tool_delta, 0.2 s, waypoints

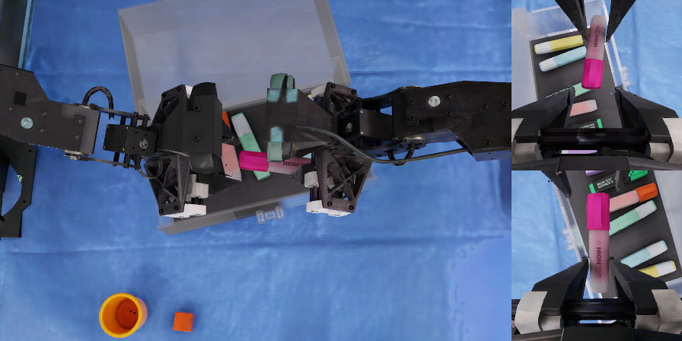R 37 645 165, -47 88 1, 7 2 100, 24. L -52 633 165, 68 73 3, 1 3 -100, 47. Camera 782, -3 97 24, 100 3 0

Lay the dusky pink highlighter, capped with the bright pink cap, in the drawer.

R493502496494502510476 L486498468500500501501
